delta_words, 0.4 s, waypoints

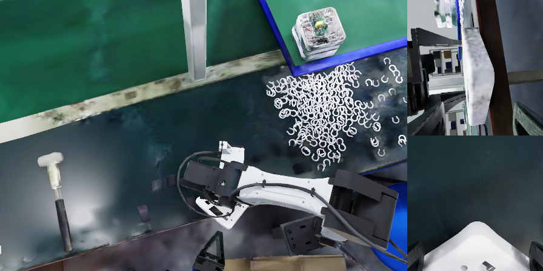R 59 1023 130, 2 99 14, 100 -1 -7, 84. L 33 1025 1, 34 17 93, -7 99 -15, 56. Camera 1047, 0 97 25, 100 0 0

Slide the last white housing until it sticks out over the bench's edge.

R right 1 up 53 away 13 tipaway 0 open 1 L right 14 down 4 away 23 ccw 1 open 1
